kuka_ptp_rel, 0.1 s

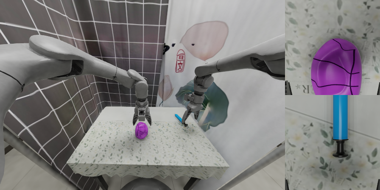R joints 70 -34 -150 -69 118 -67 12, 530 -354 112, -3 -1 -100, 30 -95 0, 119. L joints -63 22 126 -95 -3 -23 -58, 488 31 113, 8 0 -100, 0 100 0, 119. Base. Camera 44 23 614, 88 1 -48, 1 -100 -1

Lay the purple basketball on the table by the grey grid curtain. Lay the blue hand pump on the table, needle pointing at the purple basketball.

SET_base({forward 5.1, left 0.3, turn_left 0.00})
